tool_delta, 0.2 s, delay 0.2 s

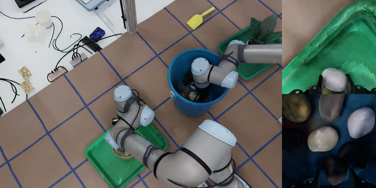R 266 1418 551, 20 97 -9, 57 -4 82, 50. L -131 1424 384, -1 97 -26, 100 0 -6, 39. Camera 1454, -4 93 38, 100 4 0

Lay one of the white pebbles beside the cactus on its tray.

R501501506500500500495 L501500505500500500467
